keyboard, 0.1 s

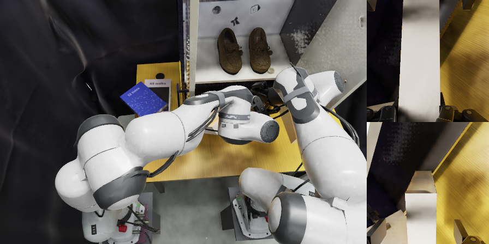R 293 804 532, -49 81 34, 52 58 -63, 86. L 196 842 485, -13 78 61, 53 58 -62, 44. Camera 1118, -2 88 47, 100 2 0

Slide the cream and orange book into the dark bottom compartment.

R> x1 L> x38
